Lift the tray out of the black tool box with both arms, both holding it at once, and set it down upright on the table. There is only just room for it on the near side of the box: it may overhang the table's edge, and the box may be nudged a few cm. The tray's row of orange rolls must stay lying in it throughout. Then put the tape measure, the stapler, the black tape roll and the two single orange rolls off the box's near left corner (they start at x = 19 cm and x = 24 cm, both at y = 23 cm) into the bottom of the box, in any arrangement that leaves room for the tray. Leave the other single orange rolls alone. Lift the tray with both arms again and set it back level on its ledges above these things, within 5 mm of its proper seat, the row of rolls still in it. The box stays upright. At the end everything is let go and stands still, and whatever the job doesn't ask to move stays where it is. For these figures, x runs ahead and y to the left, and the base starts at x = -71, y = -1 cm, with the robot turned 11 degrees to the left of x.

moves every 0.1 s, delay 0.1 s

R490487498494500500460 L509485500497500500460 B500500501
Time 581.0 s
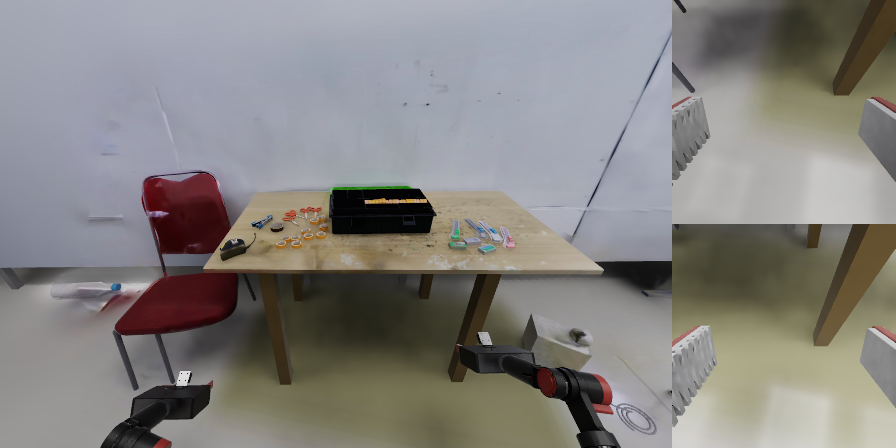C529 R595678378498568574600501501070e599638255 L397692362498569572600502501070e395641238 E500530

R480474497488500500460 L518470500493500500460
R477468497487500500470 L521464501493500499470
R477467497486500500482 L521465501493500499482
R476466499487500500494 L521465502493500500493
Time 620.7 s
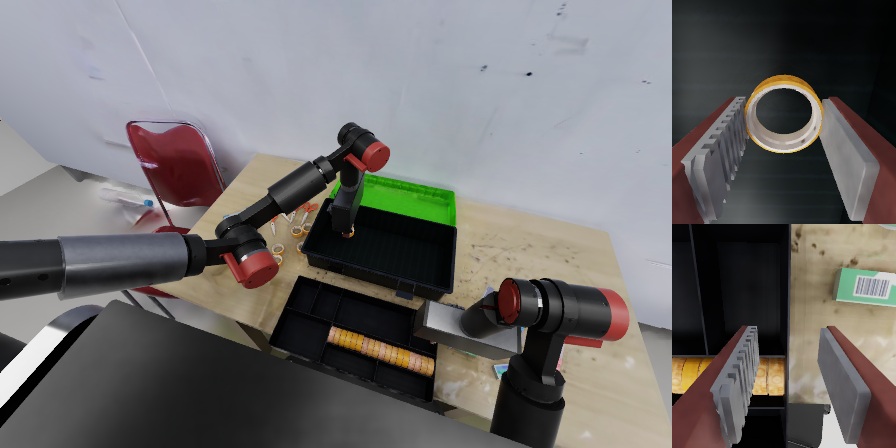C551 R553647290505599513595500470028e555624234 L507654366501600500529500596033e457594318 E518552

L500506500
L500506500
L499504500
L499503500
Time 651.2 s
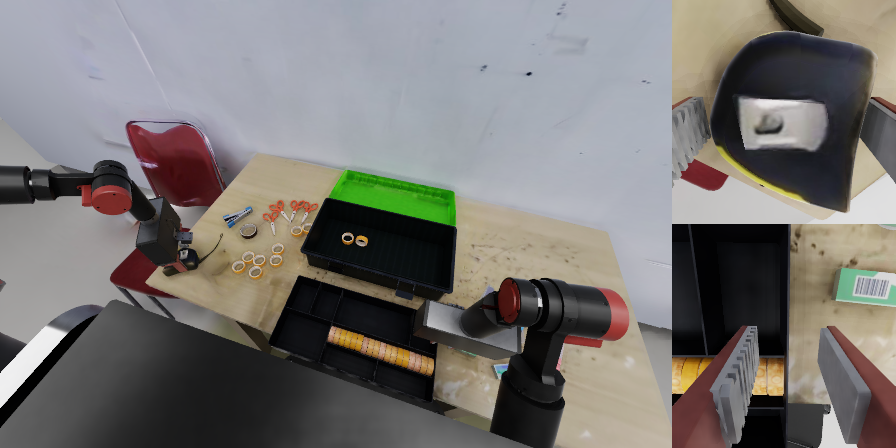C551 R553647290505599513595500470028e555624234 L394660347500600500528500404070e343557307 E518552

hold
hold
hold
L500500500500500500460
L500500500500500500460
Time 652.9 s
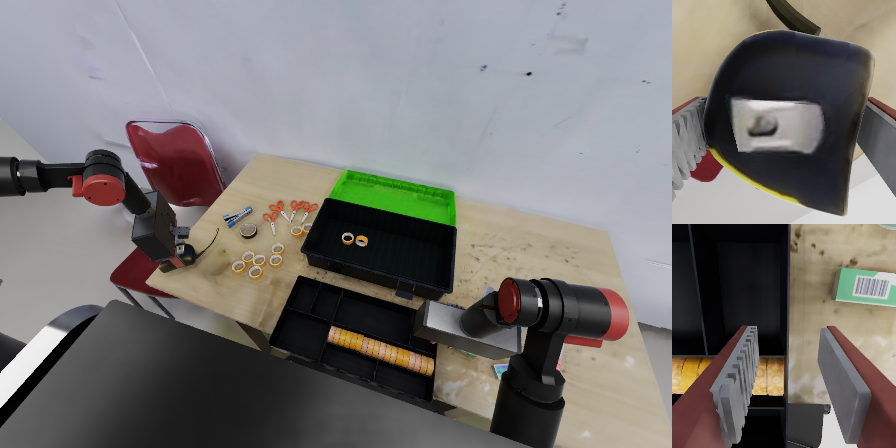C551 R553647290505599513595500470028e555624234 L396648347500600499543499410064e343554306 E518552

L513466500501482500490
L517466500501483500490
L520466500500483500490
L524466500500483499490
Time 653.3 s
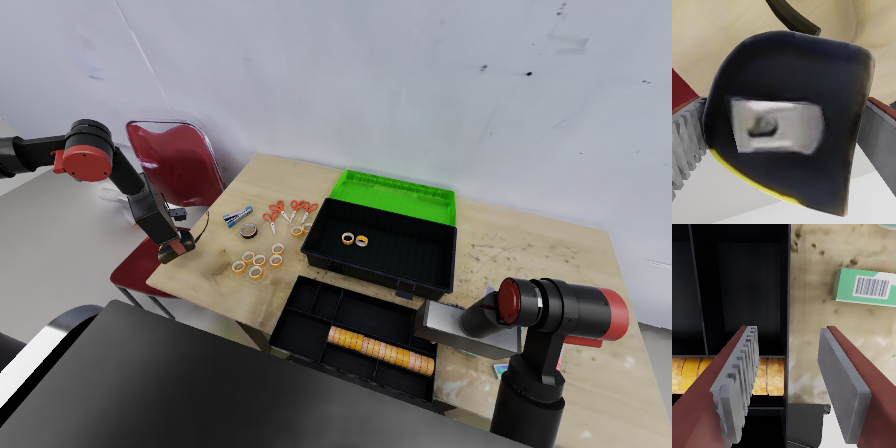C551 R553647290505599513595500470028e555624234 L403633347500600500567500425064e345556309 E518552

L527466499500483499490
L517481500500491500490
L505495501
hold
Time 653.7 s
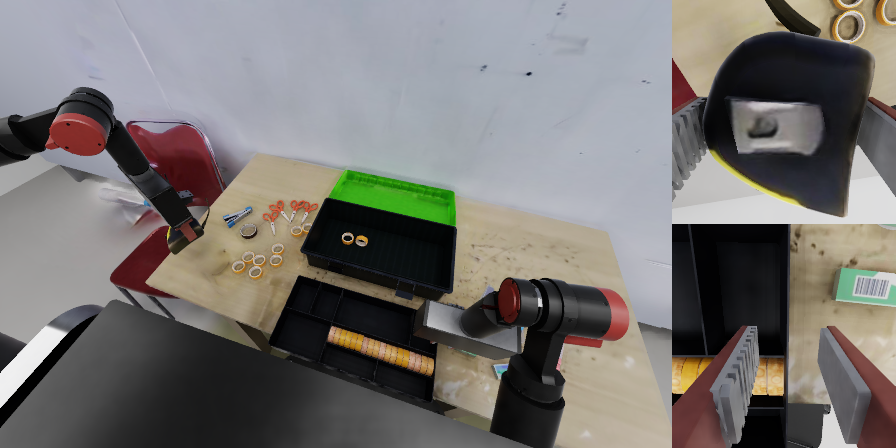C551 R553647290505599513595500470028e555624234 L409627346500600500575499434064e348560313 E518552

hold
hold
L502500501e500500500
L507502506500497498490e504505504
L514505513501493497490e509512509
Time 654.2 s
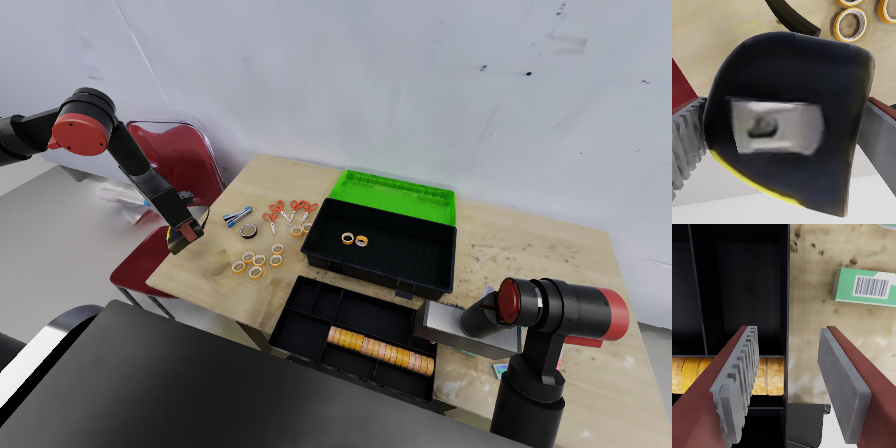C551 R553647290505599513595500470028e555624234 L410627348501600500576499435064e350562315 E518552

L522507518500490497490e515517515
L530508521499488496490e522522520
L537509524499486495490e528524522
L545510525499484495490e535526524
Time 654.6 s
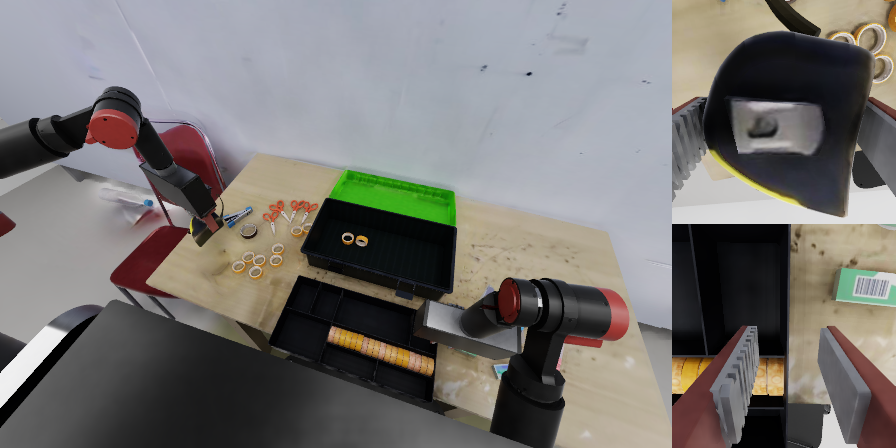C551 R553647290505599513595500470028e555624234 L422631357507600500587494451064e359570323 E518552

L552510525498483495490e543526526
L559509523496483495490e551523526
L564507519495482496490e558520524
L570505513495481498490e564516522
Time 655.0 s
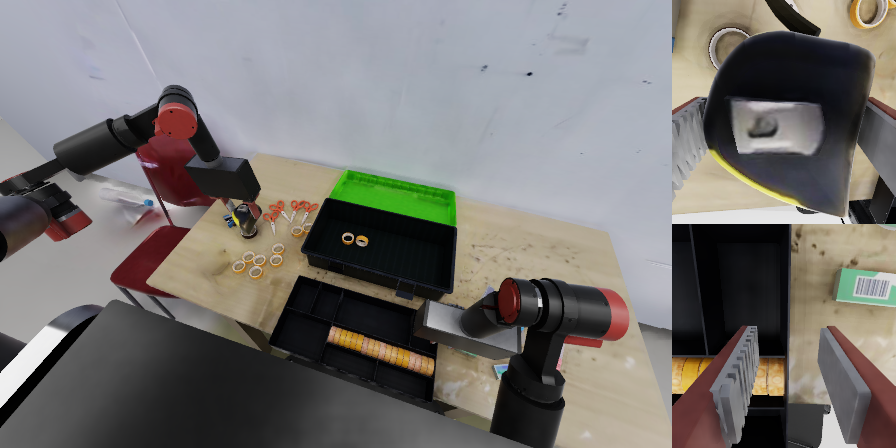C551 R553647290505599513595500470028e555624234 L451635368514599498597486482064e384580334 E518552

L575503507495482499490e570511518
L577499501496483500490e572506512
L576496494496484501490e574501507
L576493486496485502490e575495501
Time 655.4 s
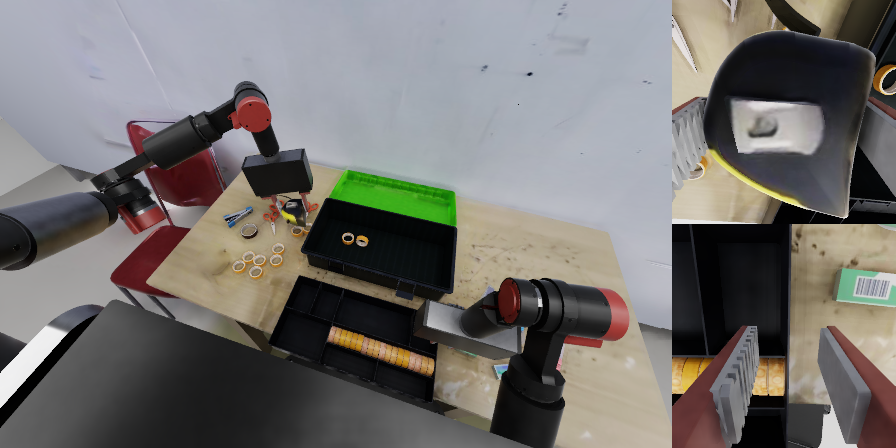C551 R553647290505599513595500470028e555624234 L483635368514599495599487511064e414582339 E518552

L572490480497486504490e573490495
L567487476499487504490e570486490
L561485473500488505490e564484485
L554485471501489505490e559482481
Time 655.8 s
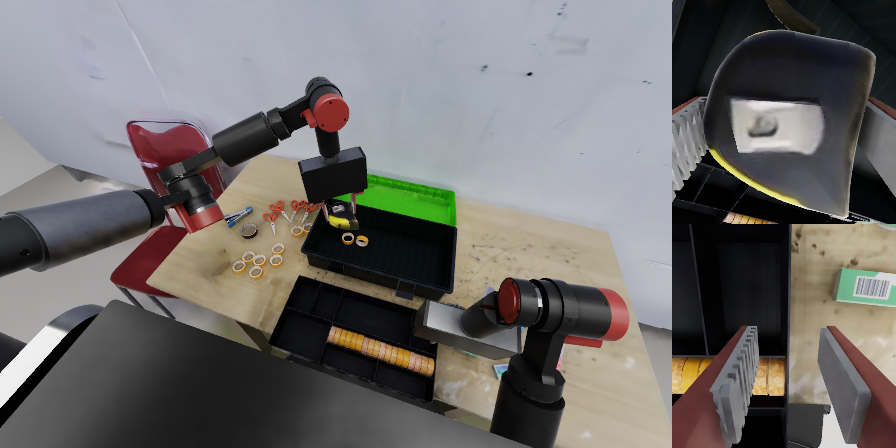C551 R553647290505599513595500470028e555624234 L508631360509599494595493530064e439578336 E518552

L548485469501490504490e551482479
L538486471502492504490e543482479
L531487474503494504490e536484480
L524489478502495504490e529486482
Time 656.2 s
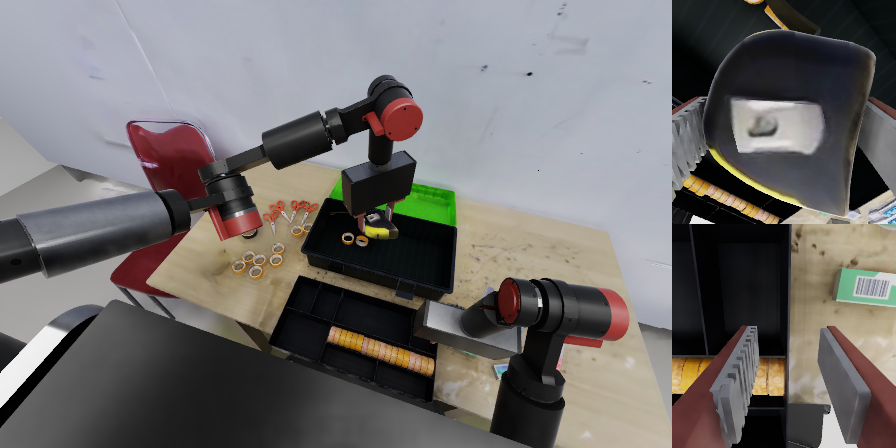C551 R553647290505599513595500470028e555624234 L525625348503600498590498543064e458571329 E518552

L517491483502496502490e520489486
L509495491e510495493
L503498497e504498497
hold
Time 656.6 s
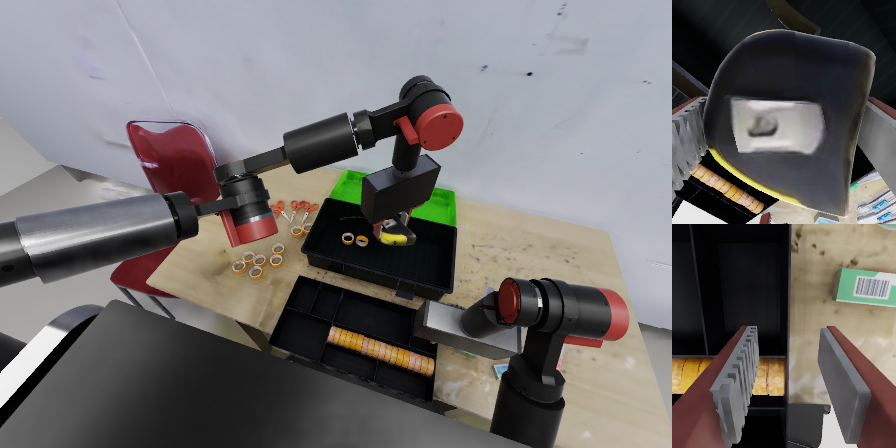C551 R553647290505599513595500470028e555624234 L529623344501600500589499546064e465568324 E518552

hold
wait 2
L500506500
L500512500
L500514500
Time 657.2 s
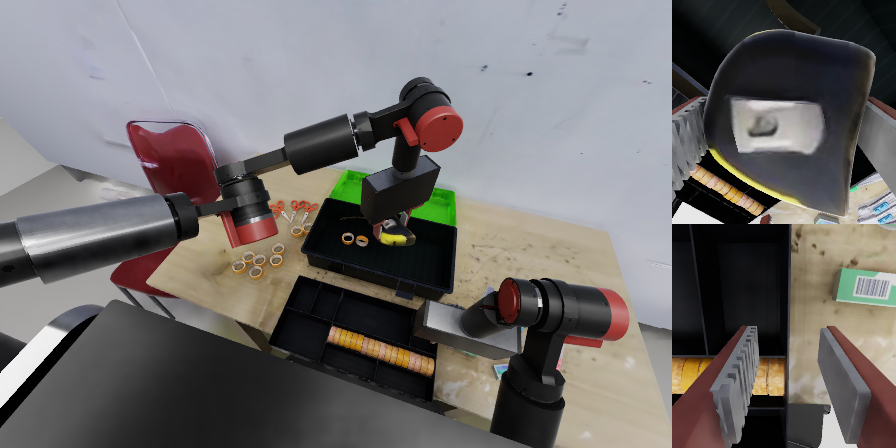C551 R553647290505599513595500470028e555624234 L530626344501600500589499546064e465570323 E518552

L500514500e505515491
L500514500500499501490e506516490
L500515499
L500513500
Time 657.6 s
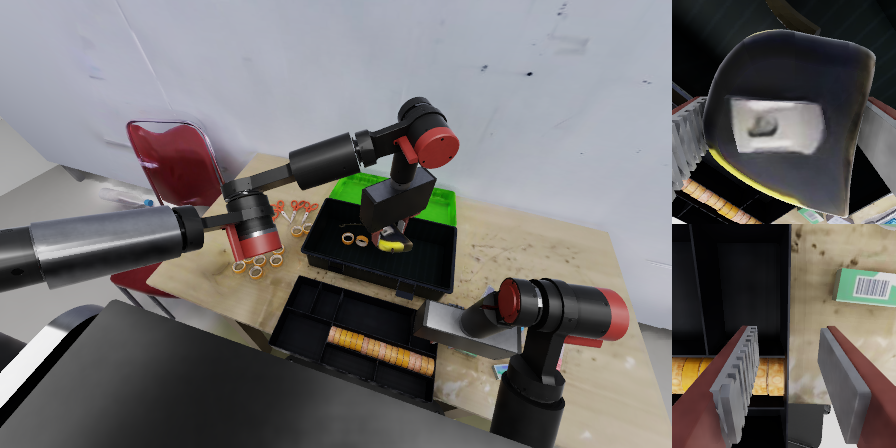C551 R553647290505599513595500470028e555624234 L529631344500600500588500547064e465575322 E518552

L500514500
L500514500
L500508499
L500508499e502508494
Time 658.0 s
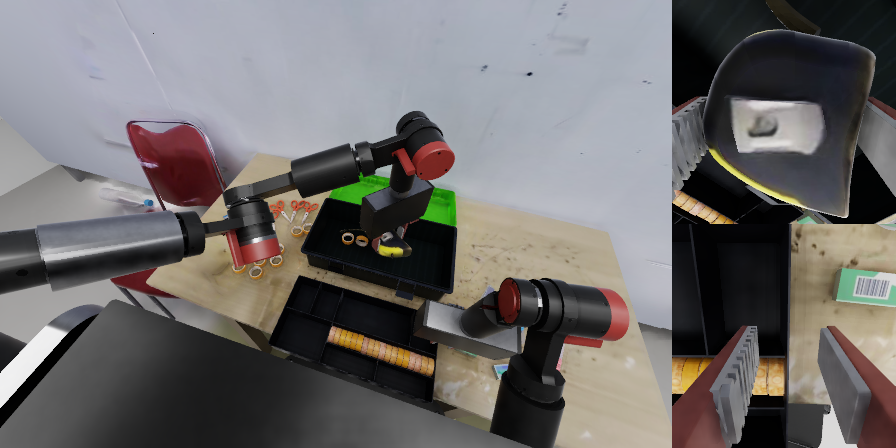C551 R553647290505599513595500470028e555624234 L529636344500600501588500547064e465578321 E518552

L500512501e502510494
L500514500
L500514500
L500513500
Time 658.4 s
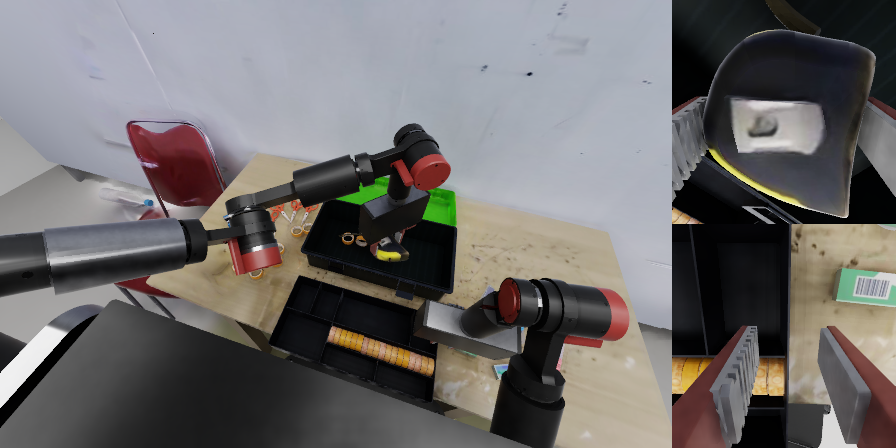C551 R553647290505599513595500470028e555624234 L529641344500600500588500547064e465581319 E518552

L500514499
L500508500
L500507500
L500510500
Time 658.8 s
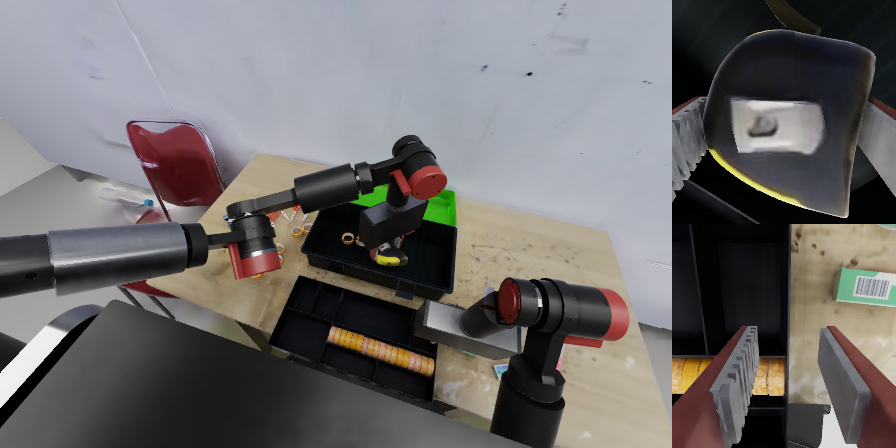C551 R553647290505599513595500470028e555624234 L530646344500600500588500547064e465584319 E518552

L500511500
L500510500
L500509500
L500508500
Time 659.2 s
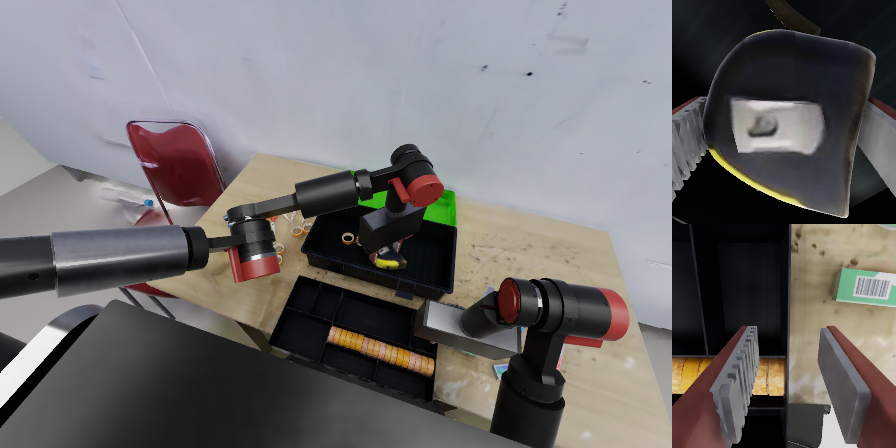C551 R553647290505599513595500470028e555624234 L529650344500600500588500547064e465585318 E518552

L500507500e503504494
L500506500e504504494
L500506500
L500505500
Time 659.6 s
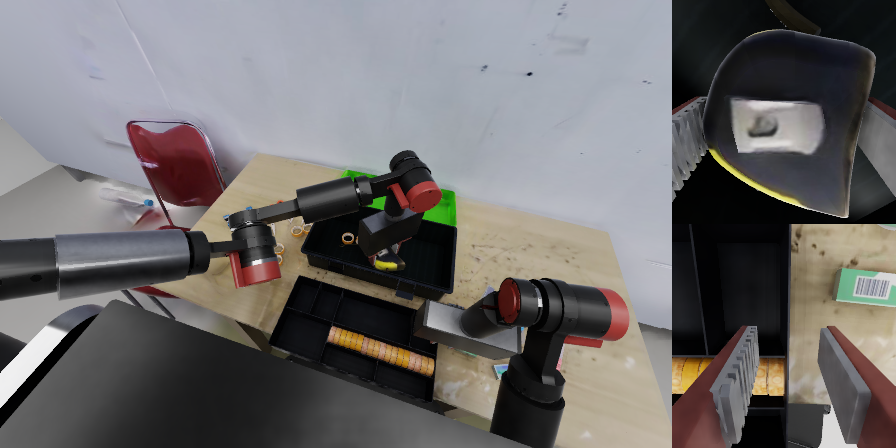C551 R553647290505599513595500470028e555624234 L529654344499600500588500547064e465587317 E518552

L500503500
L501503500
L500504500
L500504500
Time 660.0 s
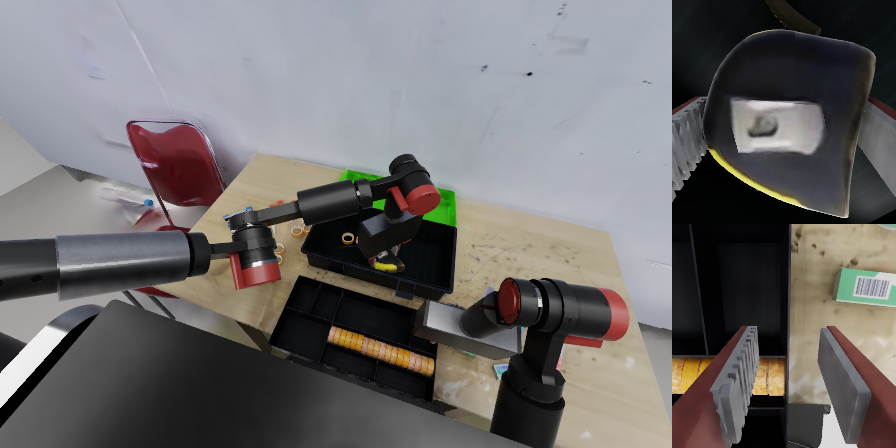C551 R553647290505599513595500470028e555624234 L529655344500600500588500547064e465588316 E518552

L500504500
L500504500
L500504500
L500504500
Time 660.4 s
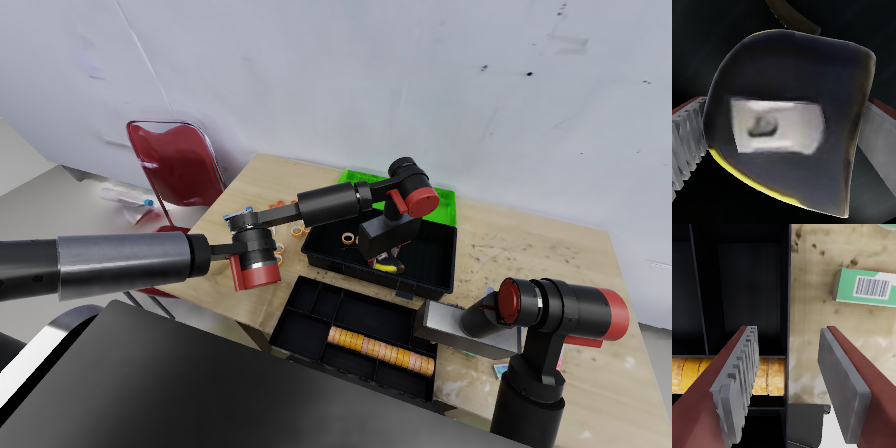C551 R553647290505599513595500470028e555624234 L529657344500600500588500547064e465588316 E518552

L500504500
L501504500
L501504500
L500502500
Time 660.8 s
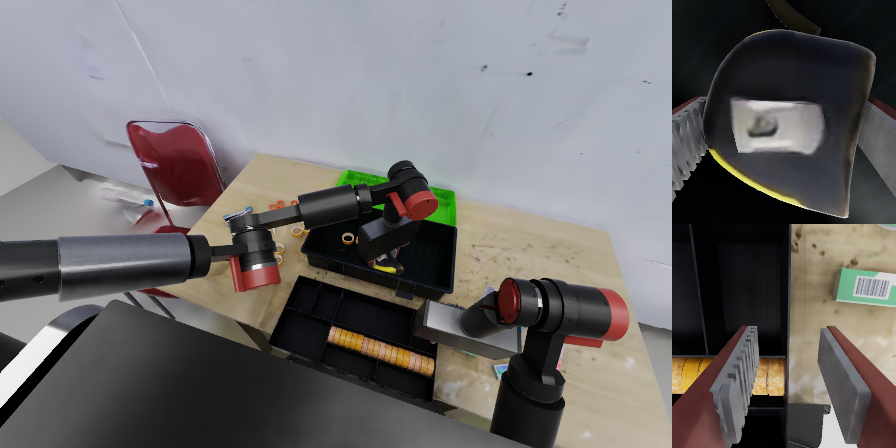C551 R553647290505599513595500470028e555624234 L529659344500600500588500547064e465589316 E518552

hold
hold
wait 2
L500500500500500500514
L500500500500500501507
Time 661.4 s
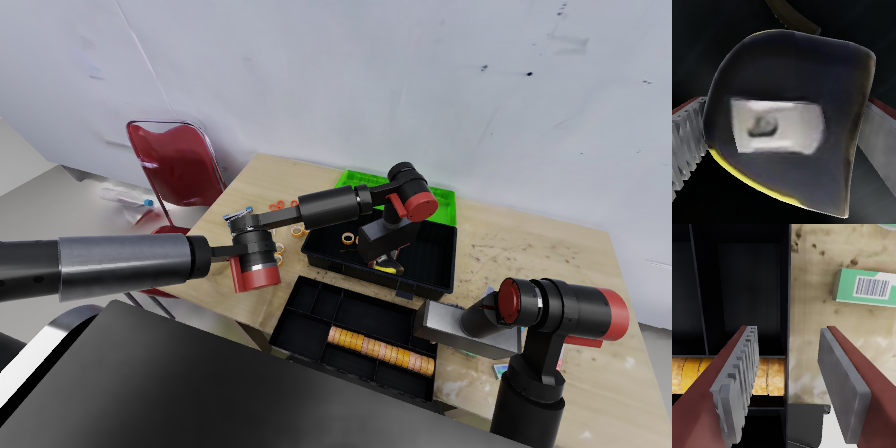C551 R553647290505599513595500470028e555624234 L529659344500600500588500547065e465589316 E518552

hold
hold
hold
hold
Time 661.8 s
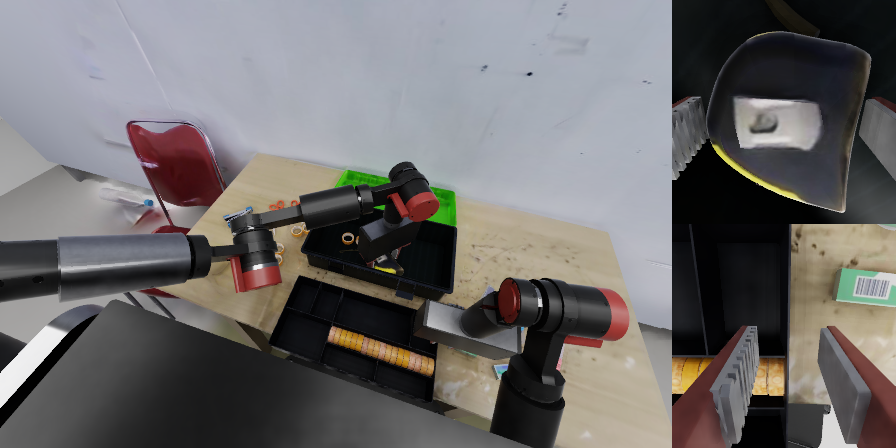C551 R553647290505599513595500470028e555624234 L529659344499600500588501547071e466588316 E518552

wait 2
L500486500
L500472500
L500460501
L500453500
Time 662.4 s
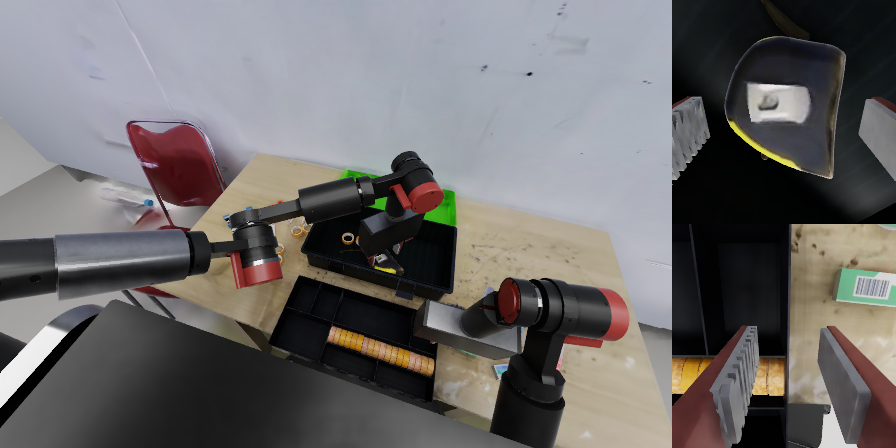C551 R553647290505599513595500470028e555624234 L529648344499600500589501546071e466584317 E518552

L500450500
L500450501
L501472501
L500492501
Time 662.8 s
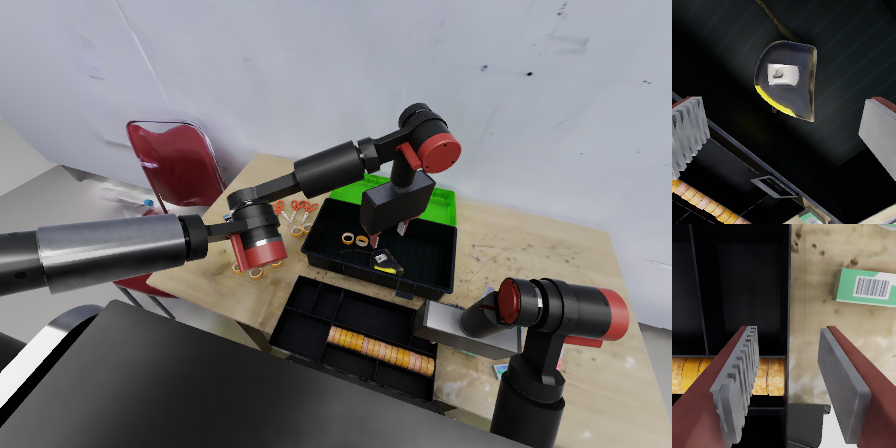C551 R553647290505599513595500470028e555624234 L530629344500600501589500546071e468577319 E518552

hold
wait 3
L498501502499501500500e497502502
L490504508498503499500e490506507
L480508516498505498500e480512514
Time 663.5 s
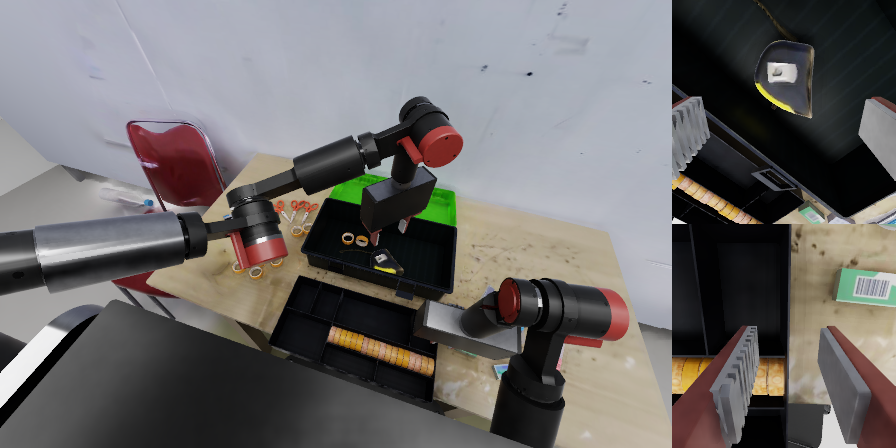C551 R553647290505599513595500470028e555624234 L527631347500600499590500543071e463578322 E518552

L469511523497507498500e471515519
L458513529497508498500e463518521
L448514533497510497500e454520522
L439514534498512497500e446520522
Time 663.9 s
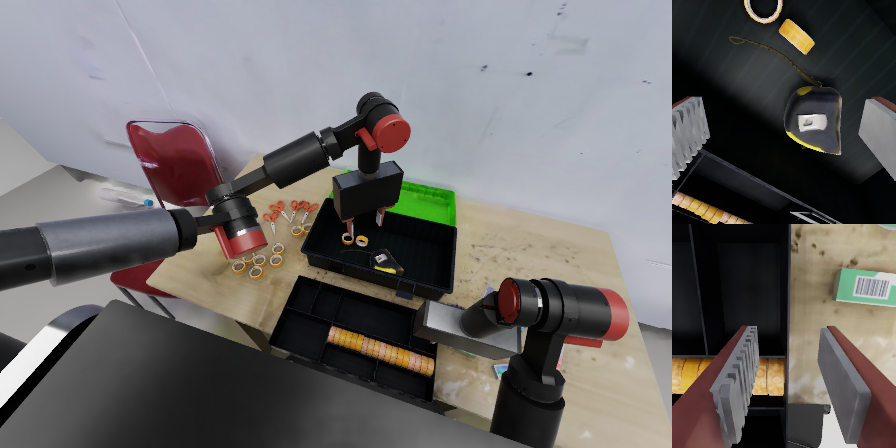C551 R553647290505599513595500470028e555624234 L511635357504600495595498531071e449584329 E518552

L431511533499513497500e439518519
L424509530500514498500e435515515
L421506525501515498500e432512510
L421502520502515499500e432508506
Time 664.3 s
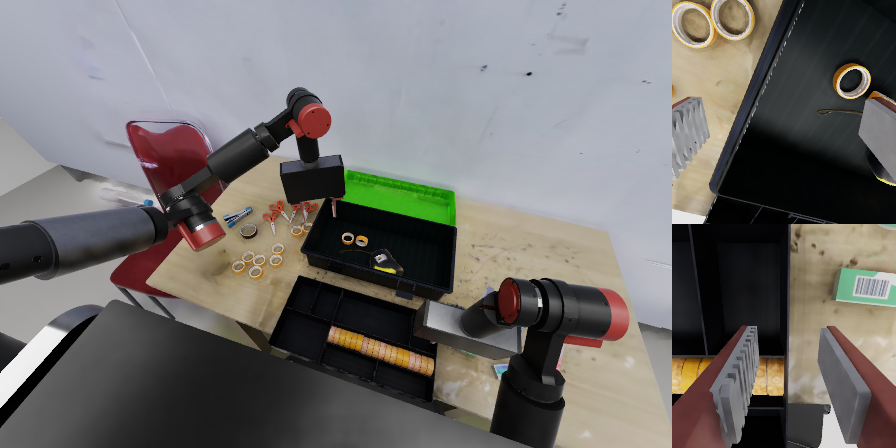C551 R553647290505599513595500470028e555624234 L475639370506600494600494505071e420591335 E518552

L423498515504515500500e435503501
L426495509504516502500e438500497
L433494504503515503500e445495495
L443492500503514502500e452494493
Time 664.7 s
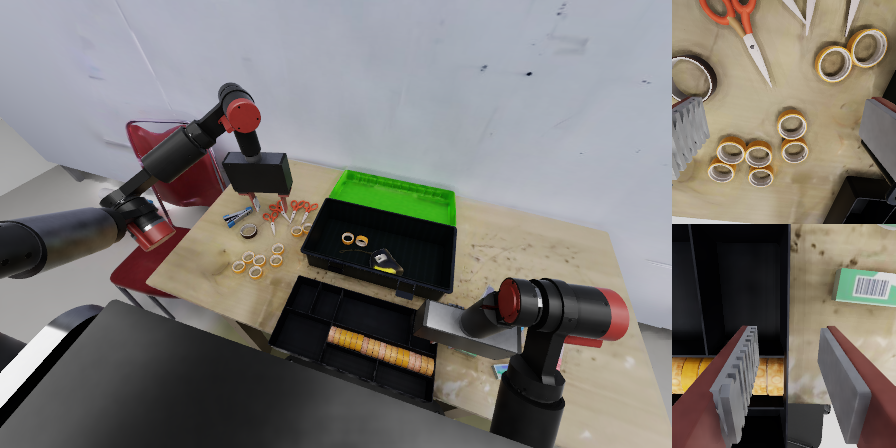C551 R553647290505599513595500470028e555624234 L448637373504600498598496483071e398591334 E518552

L453492498503511503500e462494492
L466494498502508503500e473494494
L481496499501505502500e485496496
L493498499e494498499
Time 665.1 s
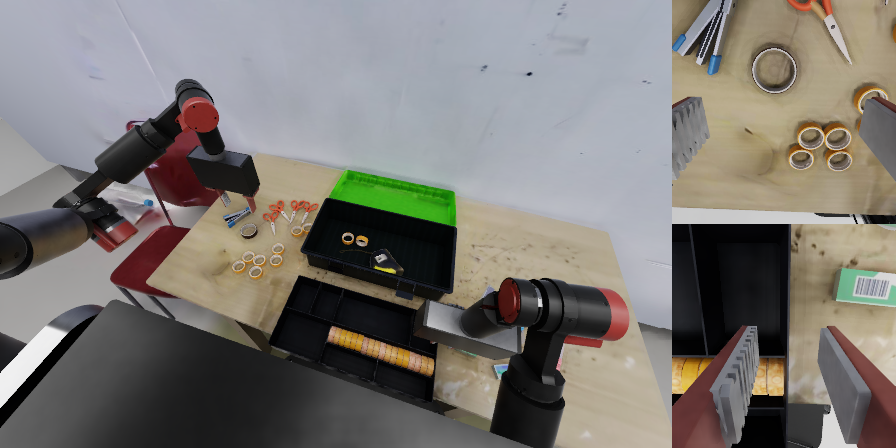C551 R553647290505599513595500470028e555624234 L433634372500600501596501470071e385589332 E518552

hold
hold
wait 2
L501522503500500499500e500512494
L500564505e501533482
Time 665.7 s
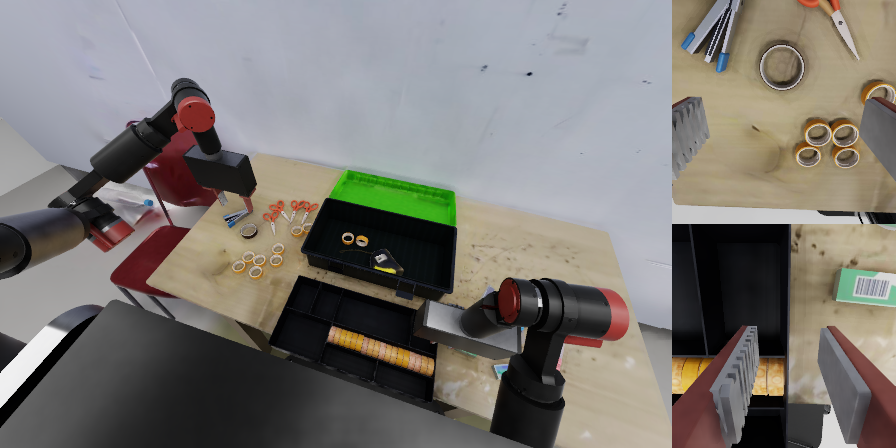C551 R553647290505599513595500470028e555624234 L433637373501600501595500470071e384592330 E518552

L497573501e502536479
L498537498e501518489
L499507499
hold
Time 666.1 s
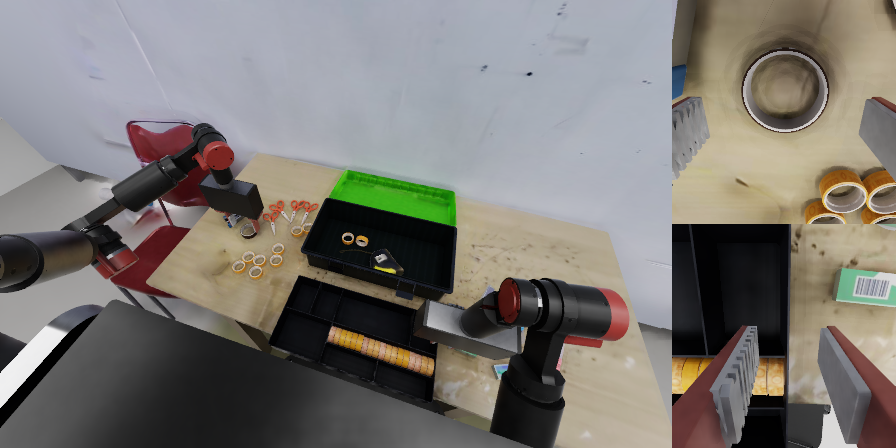C551 R553647290505599513595500470028e555624234 L432656373500600500595500470071e384600325 E518552

hold
hold
L501502501500500501489
L501505501500500501489
L500505501500500500495
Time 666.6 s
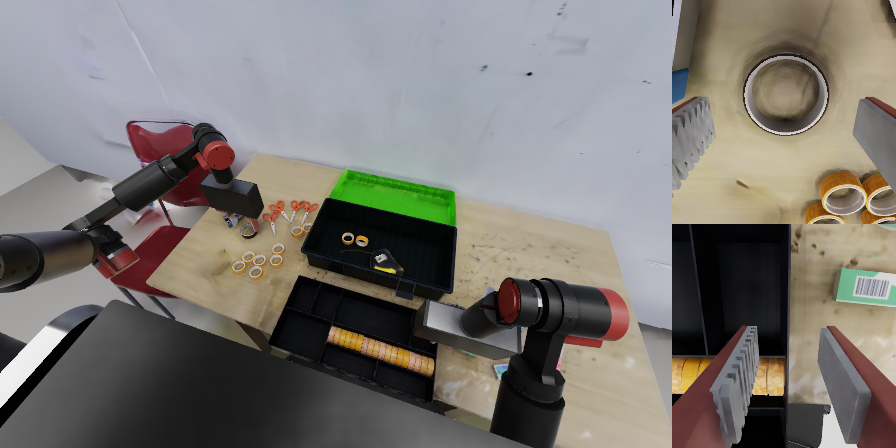C551 R553647290505599513595500470028e555624234 L432657374500600501595500470061e384600325 E518552

L500504501
L500504501
L500504501
L500503500
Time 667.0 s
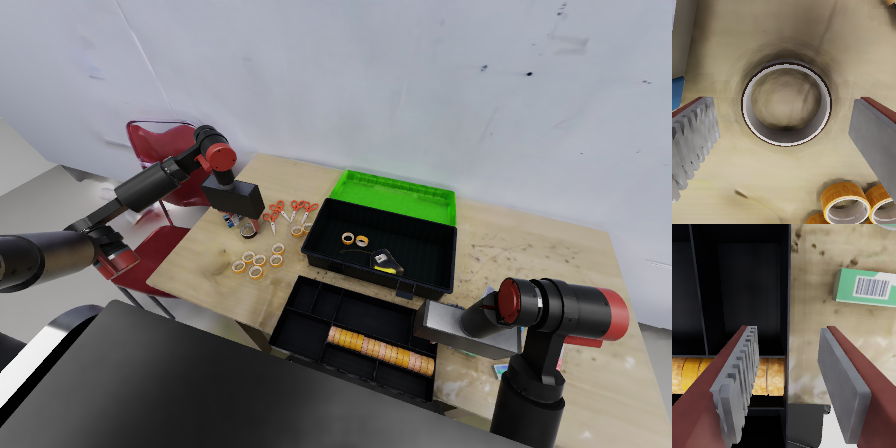C551 R553647290505599513595500470028e555624234 L432658374500600501596500470061e385601325 E518552

L500503500
L500503500
L500504500
L500504500
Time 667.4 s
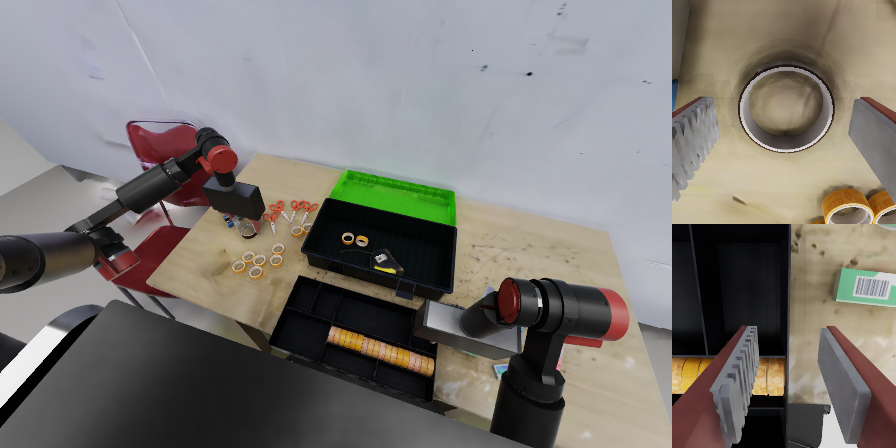C551 R553647290505599513595500470028e555624234 L432660374500600501595500470061e385601325 E518552

L500504500
L500504500
L500504500
L500503500
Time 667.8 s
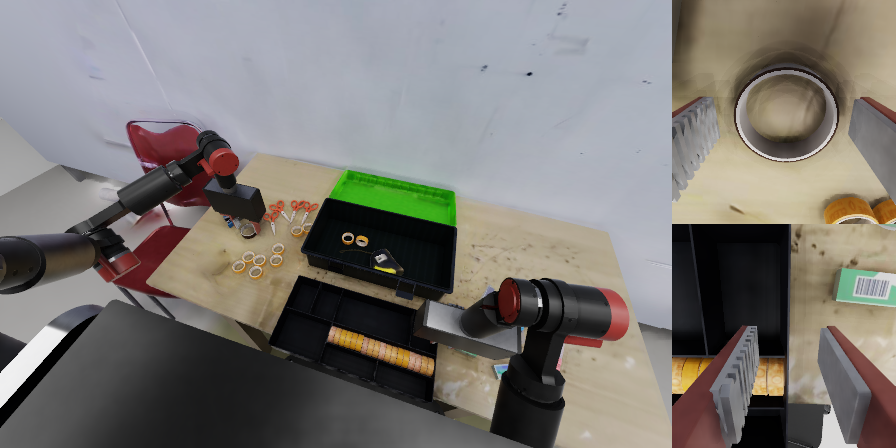C551 R553647290505599513595500470028e555624234 L432662374500600501596500470061e385602324 E518552

hold
hold
hold
hold
L500500500500500500460
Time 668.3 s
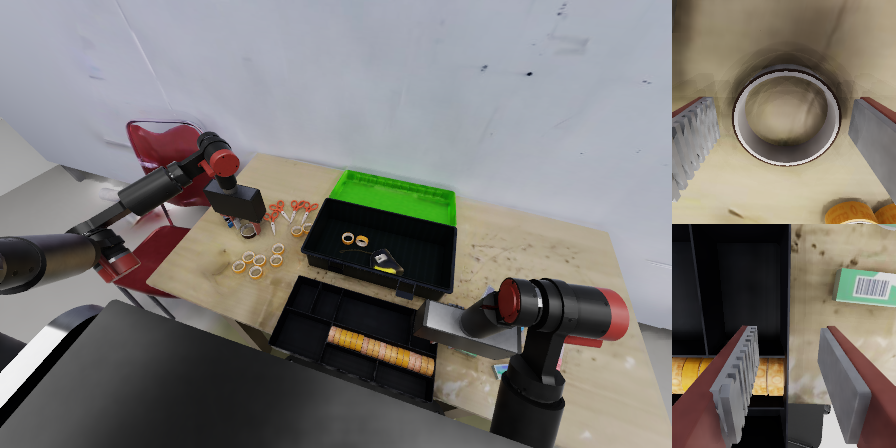C551 R553647290505599513595500470028e555624234 L432662374500600501596500470061e385602324 E518552

L500500500500500500460
L500500500500500500460
L500500500500500500460
L500500500500500500460
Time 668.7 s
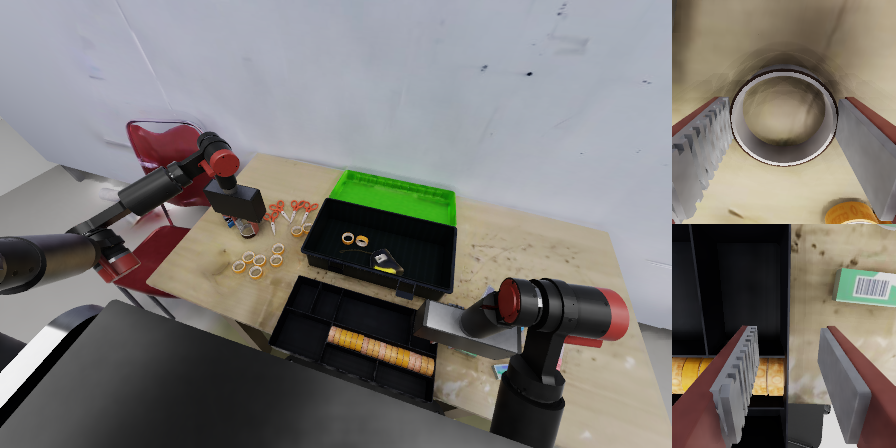C551 R553647290505599513595500470028e555624234 L432662374500600501595500470047e385602324 E518552

L500500500500500500460
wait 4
L501489500
L502479500
L506469498500503500490
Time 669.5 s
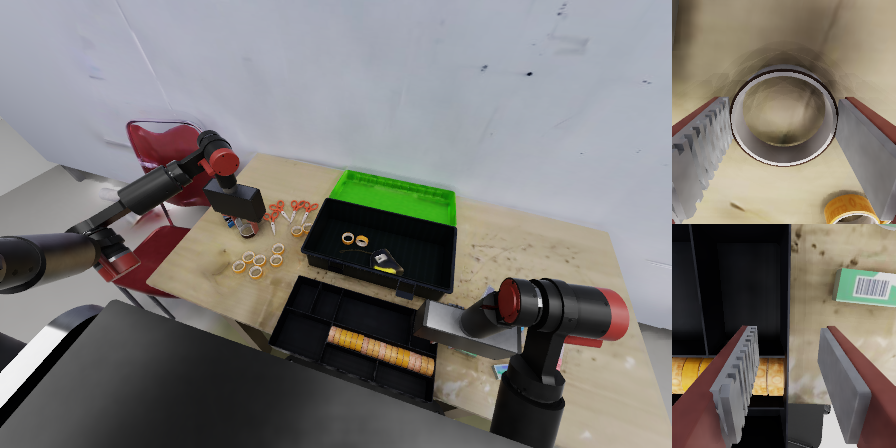C551 R553647290505599513595500470028e555624234 L433657373500600500595501468047e386600326 E518552

L509463497500506500490
L513461496500504500490
L518462494
L523462492
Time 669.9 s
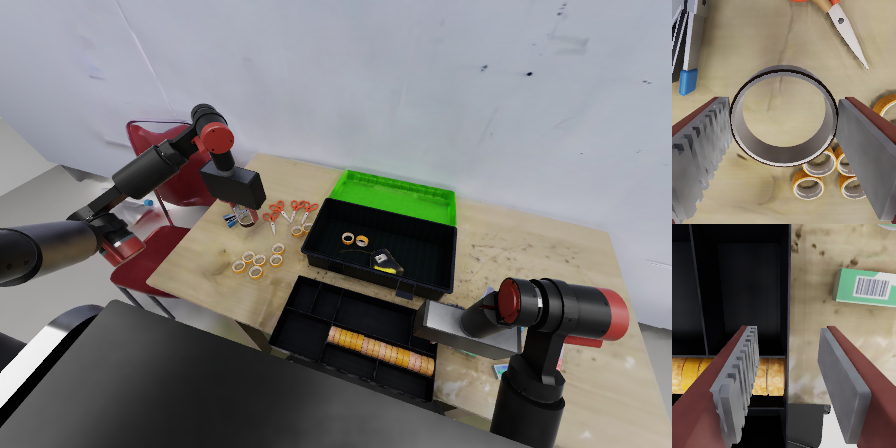C551 R553647290505599513595500470028e555624234 L438642372500600500594500465047e389595330 E518552

L526462490
L515478495
L504494499
hold
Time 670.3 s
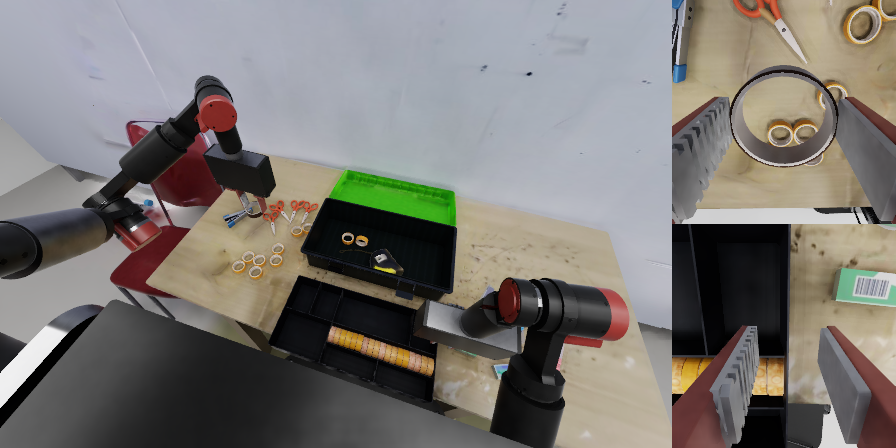C551 R553647290505599513595500470028e555624234 L445632369501600500594500465047e396592334 E518552

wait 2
L507502499e506501501
L526506494499500500490e521504502
L550511487498501499490e540507502
L570512480497503499490e556507500
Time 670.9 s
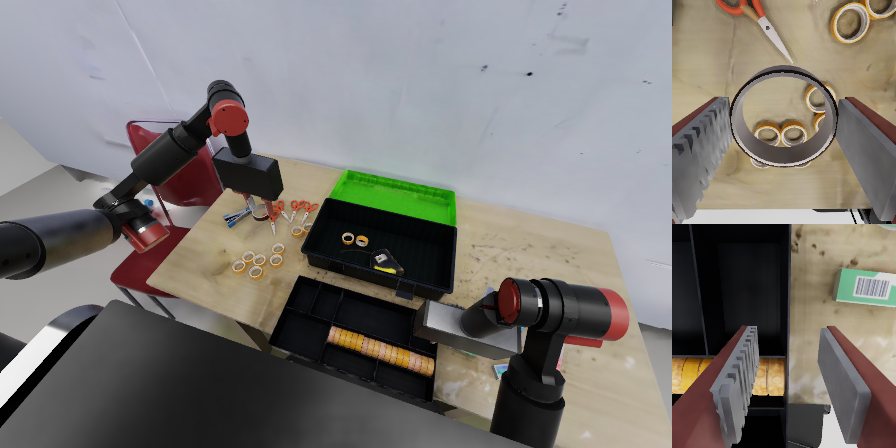C551 R553647290505599513595500470028e555624234 L456635367500600498593499464047e406593334 E518552

L580509473498503500490e566504497
L585504466500504500490e569501492
L580499464501504499490e565497487
L570495465502504499490e558494485
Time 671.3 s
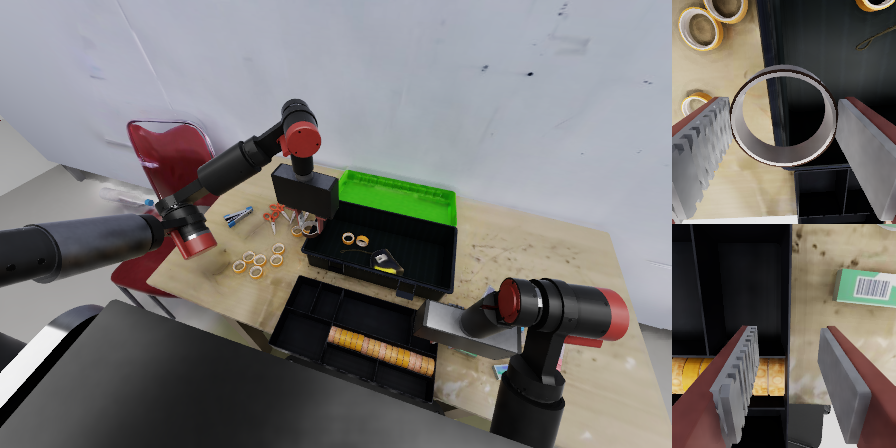C551 R553647290505599513595500470028e555624234 L491638354500600497592499460047e431594332 E518552

L554493471503504500490e545492486
L533495481502503500490e528494490
L513497493e510498496
hold
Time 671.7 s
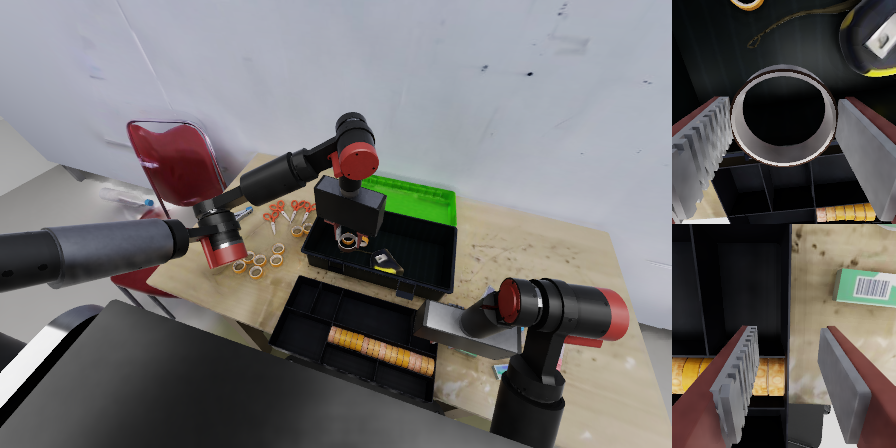C551 R553647290505599513595500470028e555624234 L507636345500600500590500456047e446592328 E518552

hold
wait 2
L499506500
L500512500
L500513500
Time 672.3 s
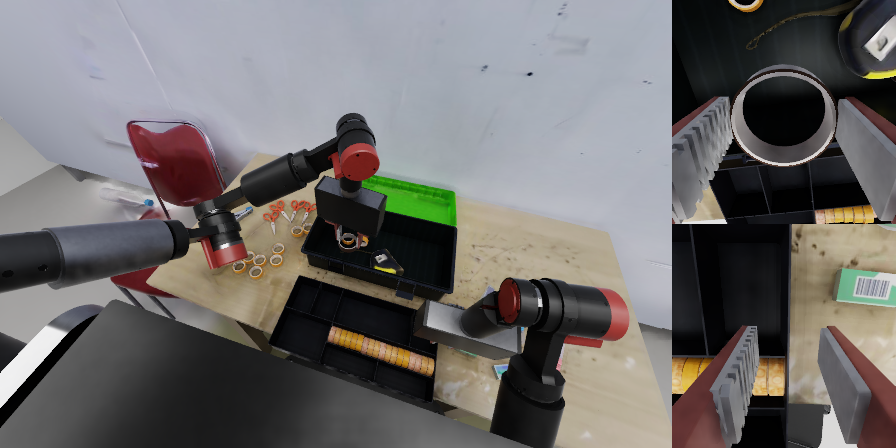C551 R553647290505599513595500470028e555624234 L507639346501600500590499457047e445593327 E518552

L500513500
L500513500e501511492
L500513500e502512491
L500515498
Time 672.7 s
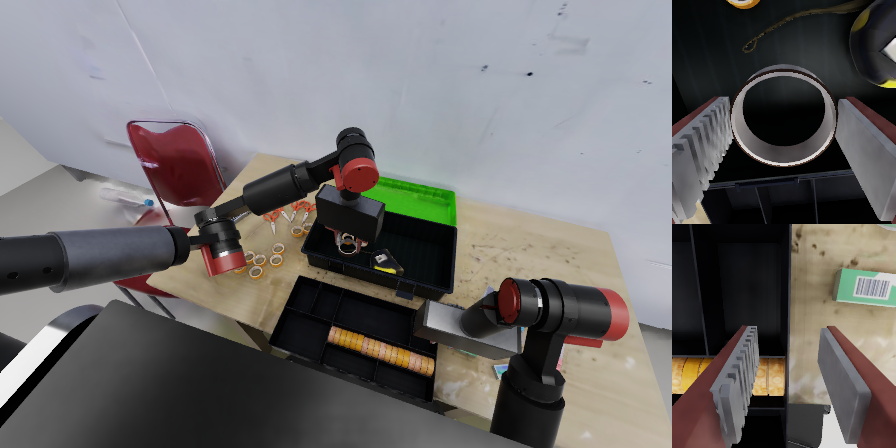C551 R553647290505599513595500470028e555624234 L506645346500600500590500457047e445597325 E518552

L499514499
L500511500
L500511500
L500511500
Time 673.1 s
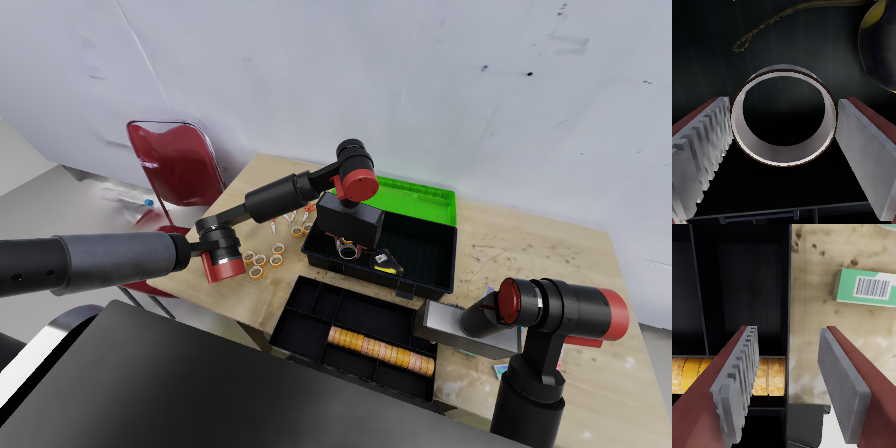C551 R553647290505599513595500470028e555624234 L507649346501600500590499457047e445599324 E518552

L500510500e502509492
L500509500e503509491
L500508499
L500507500
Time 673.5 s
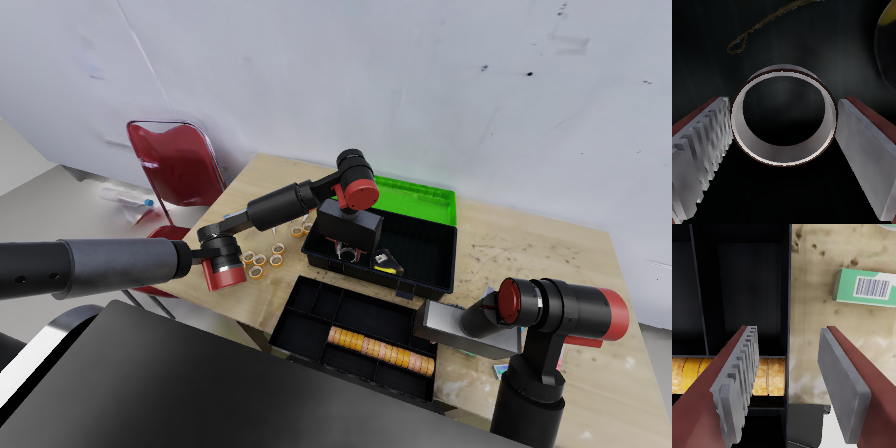C551 R553647290505599513595500470028e555624234 L506653346500600500590500457047e445602322 E518552

L500507500
L500506500
L500505500
L500505500
